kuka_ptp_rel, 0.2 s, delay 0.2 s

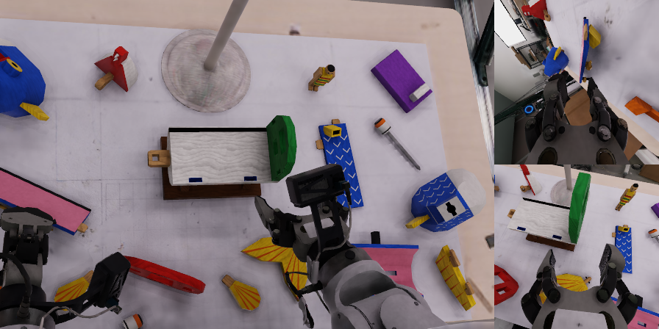R joints -104 -71 56 -98 -82 22 12, 321 -89 86, 80 21 -56, 27 -96 3, 89. L joints 93 -45 -31 -94 144 13 -46, 284 265 64, 84 2 -55, -54 18 -82, 33. Camera 147 199 852, 26 -28 -92, -8 -96 27

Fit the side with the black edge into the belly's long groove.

R: GRIP(89.4)
L: PTP_REL {A1 -0.07, A2 -0.61, A3 0.09, A4 1.04, A5 0.62, A6 0.23, A7 -0.51}
L: GRIP(32.4)
